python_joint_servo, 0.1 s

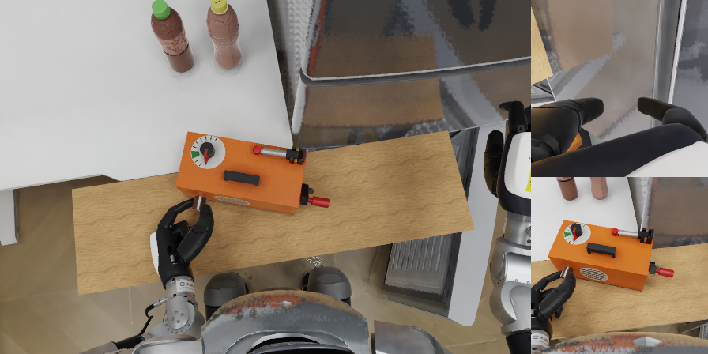R joints 60 -71 -34 -28 -20 17 -34, 318 -361 281, 80 -5 -60, 60 1 80, 37, tips -19 97 190, -19 148 198, -18 100 111, -38 101 108, -57 106 101. L joints 15 57 -73 -17 -46 -41 65, 241 149 80, 86 -50 3, 43 70 -58, 25, tips 10 101 190, 12 142 195, 12 102 112, 31 108 109, 50 113 101. Camera 117 22 891, 21 -1 -98, -5 -100 0
right.servo_j([1.047, -1.235, -0.599, -0.484, -0.344, 0.295, -0.597])
right.gripper.move(0.037)
right.move_thumb(-0.019, 0.097, 0.190)
right.move_index(-0.019, 0.148, 0.198)
right.move_middle(-0.018, 0.100, 0.111)
right.move_ring(-0.038, 0.101, 0.108)
right.move_little(-0.057, 0.106, 0.101)
left.servo_j([0.260, 0.999, -1.270, -0.305, -0.803, -0.719, 1.138])
left.gripper.move(0.025)
left.move_thumb(0.010, 0.101, 0.190)
left.move_index(0.012, 0.142, 0.195)
left.move_middle(0.012, 0.102, 0.112)
left.move_ring(0.031, 0.108, 0.109)
left.move_little(0.050, 0.113, 0.101)

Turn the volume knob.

right.gripper.move(0.045)
right.move_index(-0.019, 0.147, 0.197)
right.move_ring(-0.038, 0.101, 0.107)
left.servo_j([0.255, 0.984, -1.265, -0.296, -0.759, -0.687, 1.185])
left.gripper.move(0.000)
left.move_little(0.049, 0.113, 0.101)
